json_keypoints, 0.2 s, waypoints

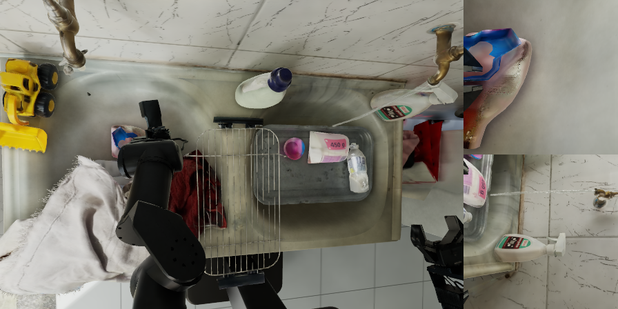R 269 -334 180, 96 15 -25, 15 -99 -2, 107. L 463 452 -143, 9 44 -89, 19 -89 -42, 15. Camera 444 324 717, -2 -21 -98, 0 -98 21
{"right": {"points": [154.8, -351.8, 210.6, 259.9, -271.3, 181.1, 279.0, -396.5, 179.2]}, "left": {"points": [451.7, 399.3, -35.6, 466.3, 436.8, -150.0, 459.6, 468.0, -135.2]}}

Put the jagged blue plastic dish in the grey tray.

{"left": {"points": [451.7, 400.8, -41.7, 466.3, 438.1, -156.2, 459.5, 470.1, -141.0]}}
